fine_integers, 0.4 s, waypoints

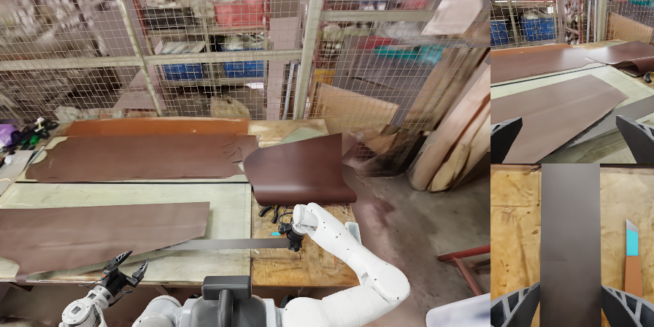R 363 -234 106, 3 20 -98, 100 -1 2, 48. L 255 398 203, 89 -37 -27, -39 -92 -2, 80. Camera -129 -68 1154, 69 3 -73, 1 -100 -3
36325,-23375,10618,-21415,-21147,-2368,4793,25471,39756,20287,22828,-4859,17466,7960

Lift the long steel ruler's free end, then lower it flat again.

35864,-23655,2856,-21110,-20800,-2598,274,25471,39756,20287,22828,-4859,17466,7960
